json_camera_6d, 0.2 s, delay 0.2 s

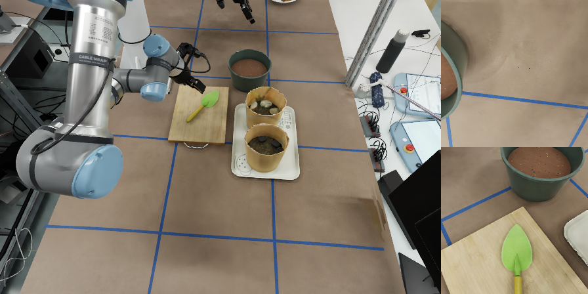R -104 -239 1172, 33 22 92, 80 45 -40, 87. L 148 -612 1375, 50 45 74, -9 -82 56, 87. Camera 1010, -1 -56 -83
{"right": {"position": [-0.104, -0.239, 1.172], "rotation": [0.506, -0.862, 0.031, 0.798, 0.454, -0.396], "gripper": 0.087}, "left": {"position": [0.148, -0.612, 1.375], "rotation": [-0.860, 0.347, 0.374, -0.087, -0.822, 0.563], "gripper": 0.087}}

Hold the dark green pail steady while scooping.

{"done": true}
